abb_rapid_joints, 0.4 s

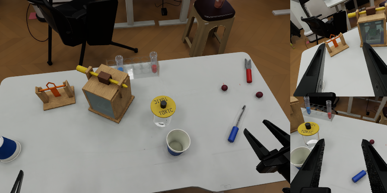R joints 16 46 -28 -6 -3 -3, 214 -279 263, 96 23 -16, 24 -97 5, 51. L joints -5 39 -14 -25 -8 19, 203 285 263, 96 -26 5, -23 -92 -32, 51. Camera 74 13 688, 54 -9 -84, -16 -99 0
T_ROB_R: MoveAbsJ [16.3,45.6,-28.2,-5.8,-3.0,-3.1], vmax, fine, tool0;
T_ROB_R: g_MoveTo 51.3;
T_ROB_L: MoveAbsJ [-4.8,39.4,-14.5,-25.3,-8.3,18.7], vmax, fine, tool0;
T_ROB_L: g_MoveTo 50.9;

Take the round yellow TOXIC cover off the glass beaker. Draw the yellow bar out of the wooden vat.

T_ROB_R: MoveAbsJ [20.8,58.9,-38.9,-2.3,-3.0,-1.9], vmax, fine, tool0;
T_ROB_R: g_MoveTo 44.8;
T_ROB_L: MoveAbsJ [-6.6,50.8,-20.5,-30.2,-10.5,25.9], vmax, fine, tool0;
T_ROB_L: g_MoveTo 44.8;
